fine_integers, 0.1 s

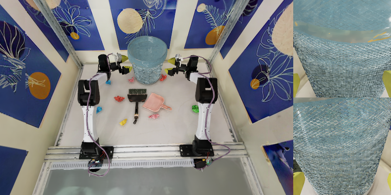R 581 -169 148, 32 94 -7, 94 -33 -8, 96. L 589 114 173, 31 -95 -4, -95 -31 2, 97. Camera -108 -5 846, 51 0 -86, -2 -100 -1
58085,-16927,14788,-15310,-10026,-13544,9560,58913,11402,17268,14778,-10533,13997,9700

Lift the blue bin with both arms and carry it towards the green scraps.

57633,-16260,18022,-14833,-10558,-14017,9678,58623,11175,17392,14786,-10488,13793,9700
